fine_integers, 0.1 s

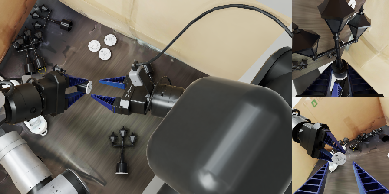R 359 -36 153, 92 37 -11, 27 -81 -51, 55. L 397 -19 145, -28 -69 -67, 37 -72 59, 32. Camera 138 43 1121, 10 -14 -98, -80 -60 0
35887,-3615,15320,-19764,1563,-15800,5527,39677,-1851,14514,23378,3147,-5301,3248

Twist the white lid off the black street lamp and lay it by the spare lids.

37269,-2731,15382,-19753,1559,-15779,5357,39667,-1859,14502,23376,3162,-5296,0
